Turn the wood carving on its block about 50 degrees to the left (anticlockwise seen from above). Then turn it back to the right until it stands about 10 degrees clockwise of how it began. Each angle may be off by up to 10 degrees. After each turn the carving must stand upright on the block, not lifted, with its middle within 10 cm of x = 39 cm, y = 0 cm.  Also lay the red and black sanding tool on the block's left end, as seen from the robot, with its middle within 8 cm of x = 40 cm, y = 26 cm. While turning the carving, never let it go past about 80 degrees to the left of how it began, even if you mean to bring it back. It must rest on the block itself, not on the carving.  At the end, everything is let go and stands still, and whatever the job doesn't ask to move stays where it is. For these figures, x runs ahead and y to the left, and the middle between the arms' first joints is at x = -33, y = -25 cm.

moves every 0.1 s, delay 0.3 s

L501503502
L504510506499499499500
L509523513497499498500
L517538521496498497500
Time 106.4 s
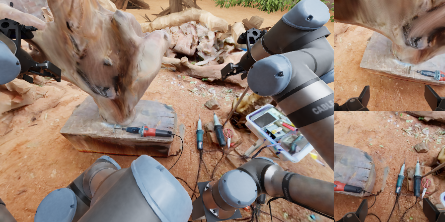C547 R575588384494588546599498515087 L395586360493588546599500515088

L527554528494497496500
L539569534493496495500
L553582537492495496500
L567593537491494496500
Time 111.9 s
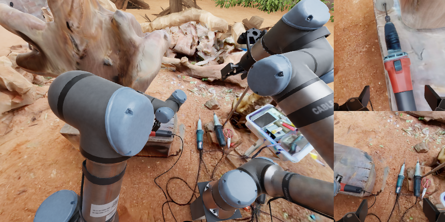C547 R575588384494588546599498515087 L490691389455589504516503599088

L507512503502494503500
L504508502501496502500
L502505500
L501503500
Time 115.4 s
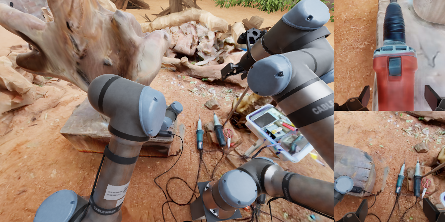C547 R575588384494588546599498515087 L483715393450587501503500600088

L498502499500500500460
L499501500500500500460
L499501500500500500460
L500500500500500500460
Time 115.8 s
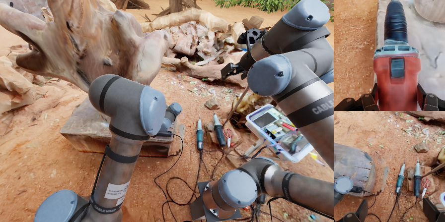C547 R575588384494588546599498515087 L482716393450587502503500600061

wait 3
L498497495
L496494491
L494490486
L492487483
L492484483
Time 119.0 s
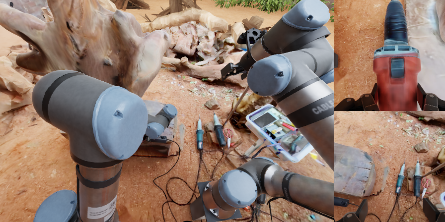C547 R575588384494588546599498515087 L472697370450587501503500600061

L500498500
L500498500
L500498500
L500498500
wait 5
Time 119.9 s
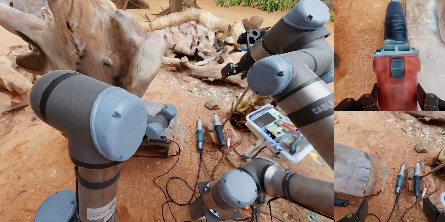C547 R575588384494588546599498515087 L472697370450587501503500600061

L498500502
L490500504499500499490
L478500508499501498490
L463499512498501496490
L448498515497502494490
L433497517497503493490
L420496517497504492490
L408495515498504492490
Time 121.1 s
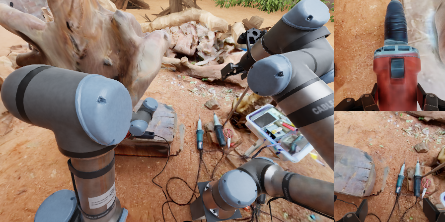C547 R575588384494588546599498515087 L447696376458591500507503600061

L384487481503508497490
L387486474503509499490
L393484468503509501490
L400484463503509503490
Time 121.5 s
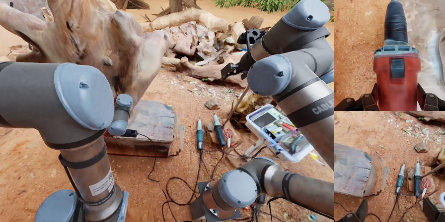C547 R575588384494588546599498515087 L419693375463593503513502599061

L409484459503508504490
L420484458502507505490
L431485459502506506490
L443486463501506506490
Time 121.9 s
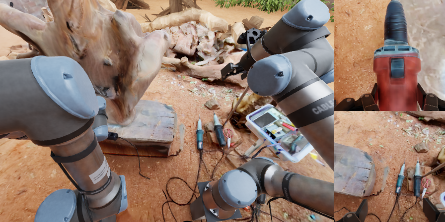C547 R575588384494588546599498515087 L394690367463593508520500598061

L455489469501505505490
L468492477500503504490
L480495485500502503490
L489497491
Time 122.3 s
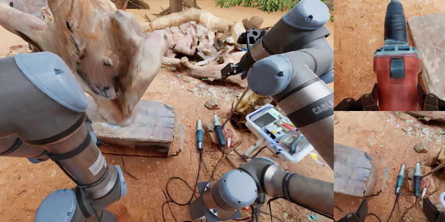C547 R575588384494588546599498515087 L378686358459591511525499597061

L494498496
L497499498
hold
hold
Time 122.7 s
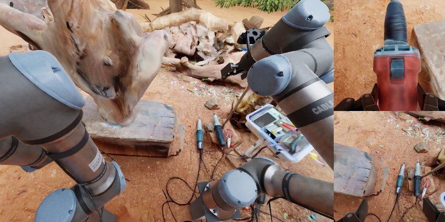C547 R575588384494588546599498515087 L373685354457590512527500596061

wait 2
L499500503500501500490
L497502510500505499490
L494504522499510498490
L490507536499516497490
L486510549499522496490
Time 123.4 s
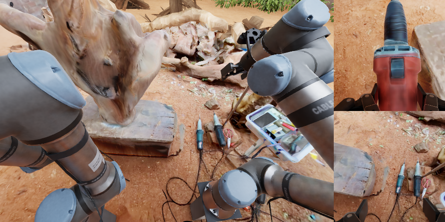C547 R575588384494588546599498515087 L373685354457590512528500596061

L483514561499529496490
L480517571499534496490
L477520579500538497490
L476523584501542498490
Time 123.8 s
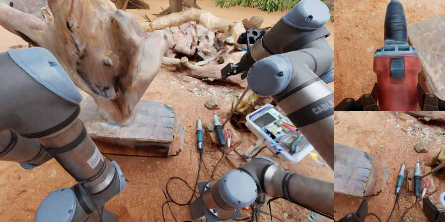C547 R575588384494588546599498515087 L371687363462591517541500591061

L475525587502544499490
L475527587503545500490
L476528585505545501490
L477528580506543502490
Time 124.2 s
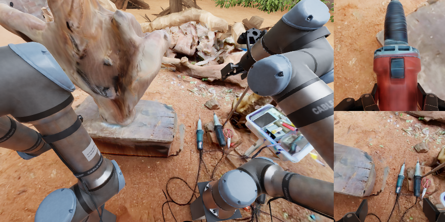C547 R575588384494588546599498515087 L364692384473592529571499570061

L479528573507540503490
L481526565507537504490
L484523555507532504490
L487519545506526504490
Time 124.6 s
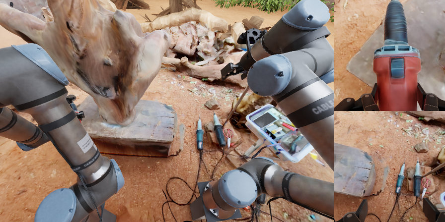C547 R575588384494588546599498515087 L359698401483590539590497544061

L490514533505519503490
L494509521503512502490
L497506513502507501490
L498503507501504501490
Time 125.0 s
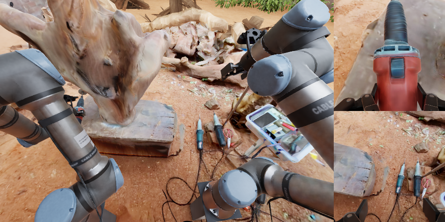C547 R575588384494588546599498515087 L355703414491588547598499519061

L499502504
L500501502
hold
hold
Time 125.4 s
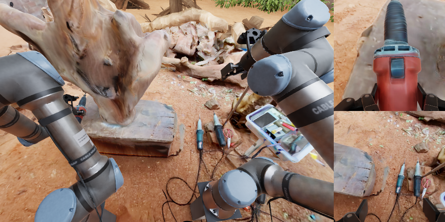C547 R575588384494588546599498515087 L354705416493587549599500514061

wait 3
L500504505
L499509509
L498512513
L498515515
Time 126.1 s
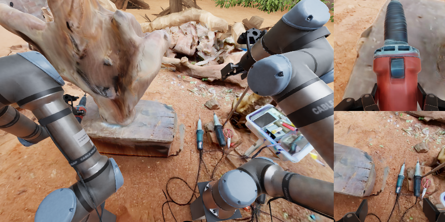C547 R575588384494588546599498515087 L354705417493587549599500513061

L498517516
L498518517
L498518517
L498516515
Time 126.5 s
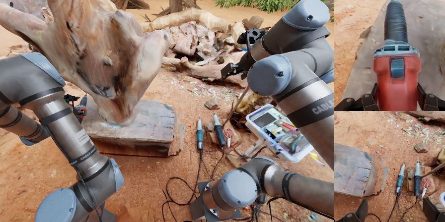C547 R575588384494588546599498515087 L354708420493587549599500513061

L499514511
L499513507
L499512504
L500512502
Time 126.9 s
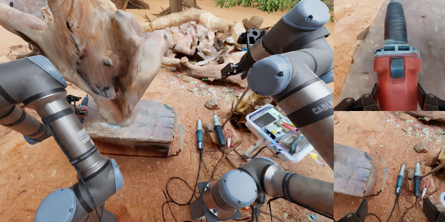C547 R575588384494588546599498515087 L354712423494587549599500513061

L500509501500499500527
L500506501500499500527
L500503500500500500527
L500501500500500500527
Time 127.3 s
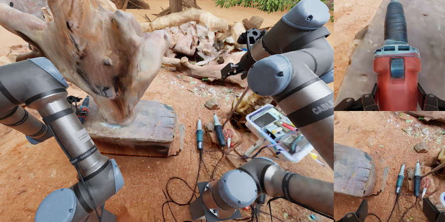C547 R575588384494588546599498515087 L353715424493587549599500513061

L500502499500500500524
L501502499499500499507
L501503499
L501503498
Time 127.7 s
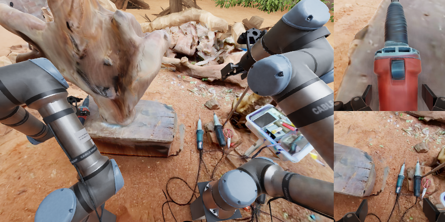C547 R575588384494588546599498515087 L353715425493586550599500513088

L501503498
L501503498
L501502498
L501502498
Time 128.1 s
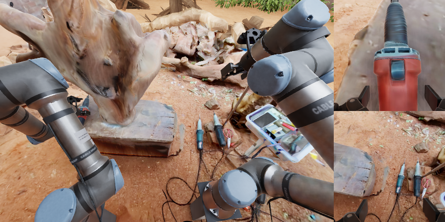C547 R575588384494588546599498515087 L353715425493586550599500513088

L500502498
L500497495
L500492492
L501487488
L501483486
L501481485
L501483486
L501483486
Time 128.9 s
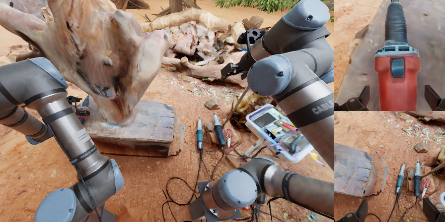C547 R575588384494588546599498515087 L353714423494587549599500513088

L501483486
L501482485
L501481485
L501480484
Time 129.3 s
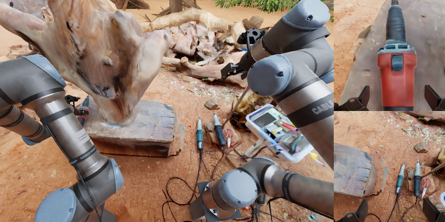C547 R575588384494588546599498515087 L353709420494587549599500513088

L501483486
L502483486
L502483486
L502482485
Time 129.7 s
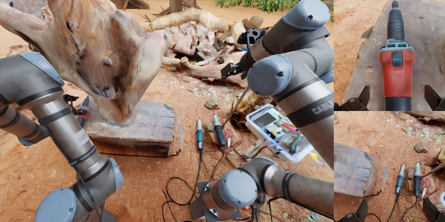C547 R575588384494588546599498515087 L353705417494587549599500513088

L501481485
L501481484
L501483486
L501488489
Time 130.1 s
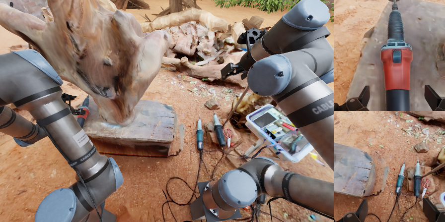C547 R575588384494588546599498515087 L354700414494587549599500513088

L501493493
L501496495
L501499497
L501500498
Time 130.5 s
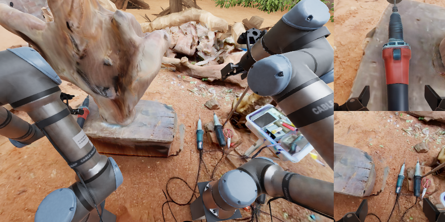C547 R575588384494588546599498515087 L354696411494587549599500513088

L501500498
L501500498
L501500498
L501500498
L501501498
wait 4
L499500500
L497501500499501500500
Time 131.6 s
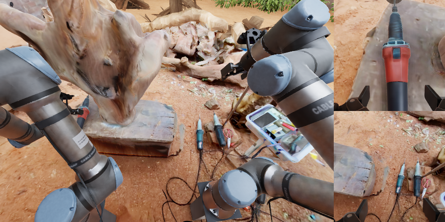C547 R575588384494588546599498515087 L354696410494587549599499513088

L493502501499503500500
L488502503497506500500
L483503504496508500500
L479504505495511499500
L474504505495513498500
L470504504494515497500
L467502503494517496500
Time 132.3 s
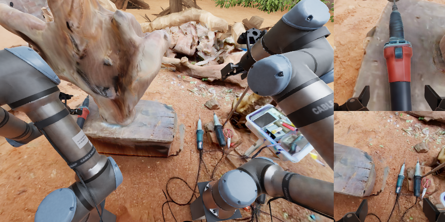C547 R575588384494588546599498515087 L350697411497588547600500507088

L464500502494519496500
L462497500494521495500
L460493499495523494500
L459489496496524493500
